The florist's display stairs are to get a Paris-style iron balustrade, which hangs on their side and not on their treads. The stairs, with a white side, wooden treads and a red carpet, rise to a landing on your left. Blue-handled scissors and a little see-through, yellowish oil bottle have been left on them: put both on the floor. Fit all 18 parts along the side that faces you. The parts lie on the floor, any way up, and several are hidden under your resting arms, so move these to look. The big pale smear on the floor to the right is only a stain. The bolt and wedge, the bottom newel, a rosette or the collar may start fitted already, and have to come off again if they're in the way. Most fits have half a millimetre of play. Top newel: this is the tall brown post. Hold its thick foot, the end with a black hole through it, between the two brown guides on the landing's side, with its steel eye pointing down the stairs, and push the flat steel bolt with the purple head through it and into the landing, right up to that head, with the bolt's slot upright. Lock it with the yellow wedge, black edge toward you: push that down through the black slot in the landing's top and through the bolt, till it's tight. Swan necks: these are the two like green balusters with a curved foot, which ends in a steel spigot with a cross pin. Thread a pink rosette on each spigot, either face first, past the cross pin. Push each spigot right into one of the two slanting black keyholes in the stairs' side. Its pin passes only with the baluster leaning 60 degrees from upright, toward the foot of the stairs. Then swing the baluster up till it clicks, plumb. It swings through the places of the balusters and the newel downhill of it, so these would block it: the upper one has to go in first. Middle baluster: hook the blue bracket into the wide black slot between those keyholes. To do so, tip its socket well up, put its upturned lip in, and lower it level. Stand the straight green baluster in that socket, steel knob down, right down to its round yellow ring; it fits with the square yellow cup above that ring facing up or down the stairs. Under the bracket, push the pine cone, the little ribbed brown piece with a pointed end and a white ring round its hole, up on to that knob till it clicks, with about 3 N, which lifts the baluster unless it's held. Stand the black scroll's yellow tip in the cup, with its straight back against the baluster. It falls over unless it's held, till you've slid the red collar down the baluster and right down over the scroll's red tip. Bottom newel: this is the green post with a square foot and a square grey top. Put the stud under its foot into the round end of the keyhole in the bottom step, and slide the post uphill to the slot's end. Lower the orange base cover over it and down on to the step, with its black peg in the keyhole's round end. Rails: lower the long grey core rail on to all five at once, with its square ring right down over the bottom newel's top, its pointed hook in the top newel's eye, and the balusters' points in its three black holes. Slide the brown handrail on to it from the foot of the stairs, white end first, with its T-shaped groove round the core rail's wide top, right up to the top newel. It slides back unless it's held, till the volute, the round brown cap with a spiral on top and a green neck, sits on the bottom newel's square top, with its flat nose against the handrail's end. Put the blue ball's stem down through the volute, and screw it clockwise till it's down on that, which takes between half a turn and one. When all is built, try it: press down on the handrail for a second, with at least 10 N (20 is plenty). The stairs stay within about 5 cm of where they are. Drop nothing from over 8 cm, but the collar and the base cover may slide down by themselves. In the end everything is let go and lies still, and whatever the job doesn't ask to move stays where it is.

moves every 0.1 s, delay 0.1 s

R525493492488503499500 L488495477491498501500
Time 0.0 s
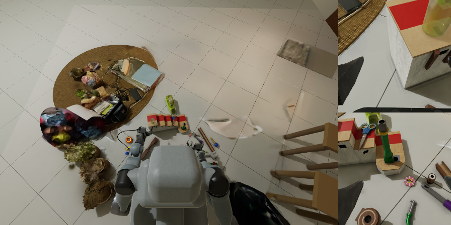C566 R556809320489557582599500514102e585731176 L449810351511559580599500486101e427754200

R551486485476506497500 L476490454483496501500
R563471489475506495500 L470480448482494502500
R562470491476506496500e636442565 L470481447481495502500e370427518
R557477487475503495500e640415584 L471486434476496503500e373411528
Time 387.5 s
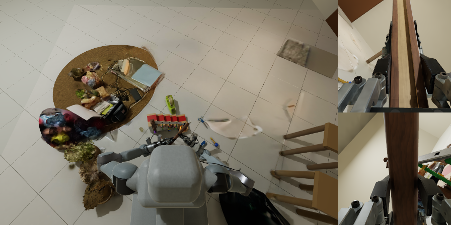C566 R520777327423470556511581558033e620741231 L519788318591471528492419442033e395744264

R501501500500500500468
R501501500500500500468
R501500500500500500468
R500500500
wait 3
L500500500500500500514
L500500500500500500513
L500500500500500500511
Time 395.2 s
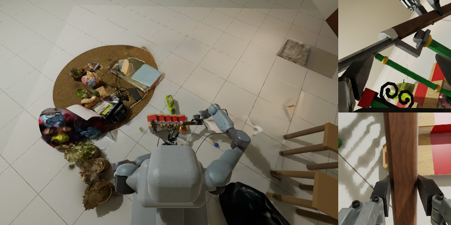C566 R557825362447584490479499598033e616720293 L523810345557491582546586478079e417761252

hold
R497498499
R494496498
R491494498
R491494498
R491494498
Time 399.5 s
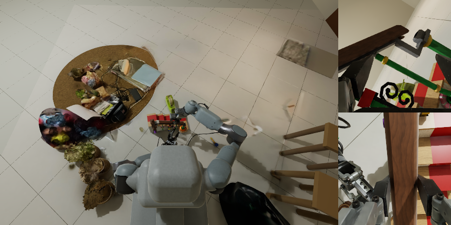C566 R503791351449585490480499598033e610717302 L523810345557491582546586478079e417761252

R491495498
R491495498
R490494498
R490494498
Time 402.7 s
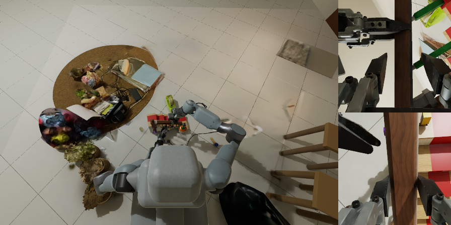C566 R499789350449585490479499598033e609716304 L495780344526524594451586491045e396748231

L502501500
hold
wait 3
L503504508
L505507516
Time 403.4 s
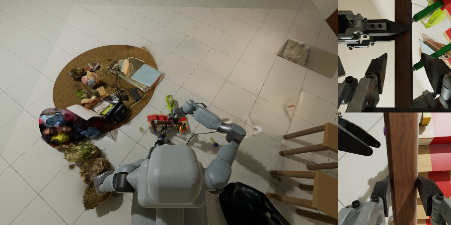C566 R499789350449585490479499598033e609716304 L496781345526525593451586491045e398750231

L505506519e520514492
L503504520500499501500e524515486
L499505514
L498503510
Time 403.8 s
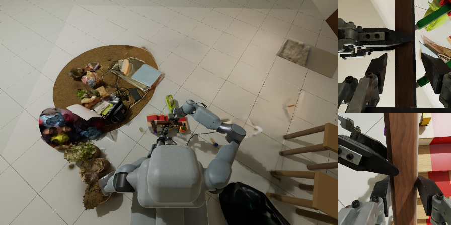C566 R499789350449585490479499598033e609716304 L499783352526525593450586490045e405754230

L499501506e509504491
L498499503e508503490
L497500500
hold
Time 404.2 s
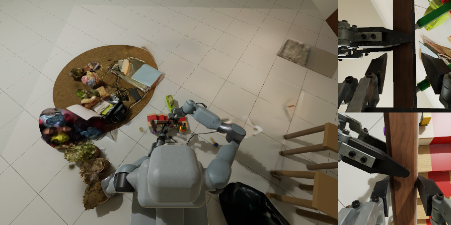C566 R499789350449585490479499598033e609716304 L499783353526526593450586490045e407755228

hold
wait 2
L500500500500500500460
L500500500500500500460
L500500500500500500468
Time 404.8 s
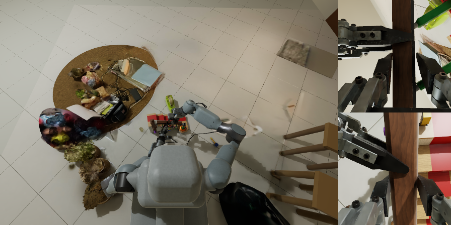C566 R499789350449585490479499598033e609716304 L499783353526525593450586490027e407755228

L499501500500500500474
L499501500500500500474
L499501500500500500474
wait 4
R499500500500499501514
R499500500500499501513
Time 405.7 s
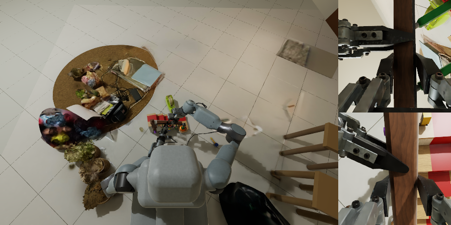C566 R499789350448585490479499598034e608716304 L499783353526525593450586491027e407755228

R500500500500500500511
R507504503
R506503503
R504503502
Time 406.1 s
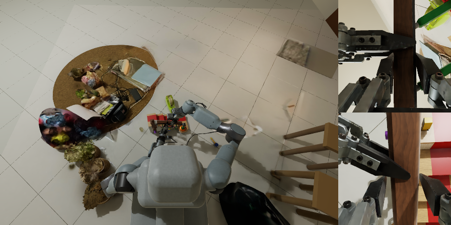C566 R498788350448585489478499598045e608716304 L499783353526525593450586491027e407755228

R503502501
R508492502
R513482503
R513474505
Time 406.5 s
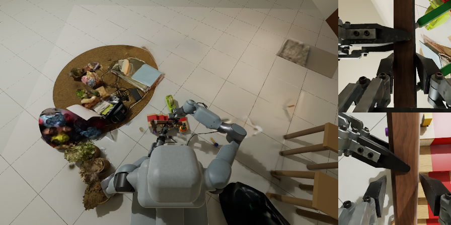C566 R502786350449585489479499598045e610714304 L499783353526525593450586491027e407755228

R511473504
R506484502
R500494501
R498499498e499496503
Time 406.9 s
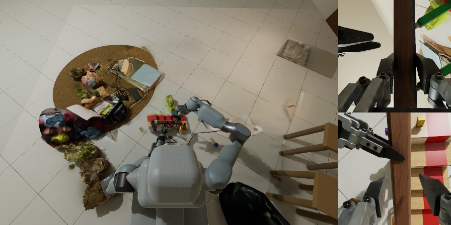C566 R505779352448585490479499598045e613710303 L499783353526525593450586491027e407755228

R498499498
hold
hold
hold
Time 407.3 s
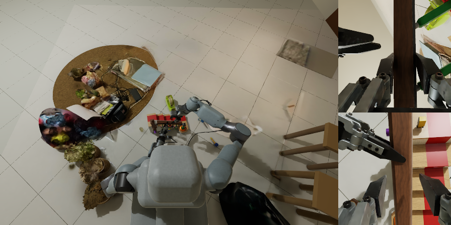C566 R504779351448585489479499598045e614710302 L499783353526525593450586491027e407755228

R515511481499508508529
R530521463498515517529
R540535450497516516519
R532533450498514515505
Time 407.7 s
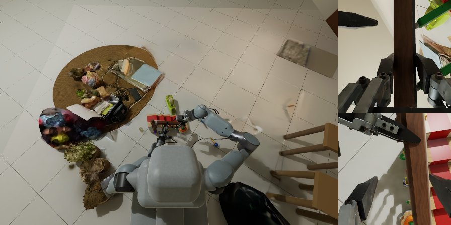C566 R514786341433574500496497600073e627713283 L499783353526525593450586491027e407755228

R527540455498512510500
R528549461498511504500
R523551463498509502500
R524555464498509500500
